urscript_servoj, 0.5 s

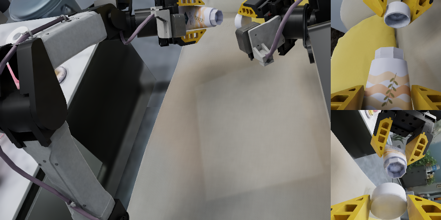R joints 14 109 62 30 -56 -86, 428 24 191, 31 94 -15, 34 4 94, 36. L joints 5 108 79 -22 61 101, 455 129 193, 39 -84 -38, -66 3 -75, 47. Camera -121 -204 714, 48 48 -73, 26 -88 -40
servoj([0.2510, 1.9030, 1.0889, 0.5270, -0.9808, -1.4994]) # right
rq_move(157) # right
servoj([0.0946, 1.8805, 1.3744, -0.3848, 1.0653, 1.7663]) # left
rq_move(126) # left

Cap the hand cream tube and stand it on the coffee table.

servoj([0.2373, 1.9172, 1.1448, 0.5150, -1.0487, -1.5121]) # right
rq_move(255) # right
servoj([0.0787, 1.8736, 1.3901, -0.3701, 1.0493, 1.7249]) # left
rq_move(246) # left
